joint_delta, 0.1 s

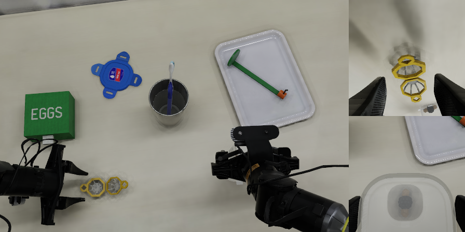R joints 49 79 -39 -40 45 81, 241 -156 129, 50 -5 -86, -7 -100 1, 93. L joints 10 100 -38 -48 51 -29, 233 212 54, -4 -58 -82, 97 -20 10, 49. Camera 90 17 914, 31 -4 -95, -13 -99 0

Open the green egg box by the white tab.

R499502500502495500488 L418393536606363439487
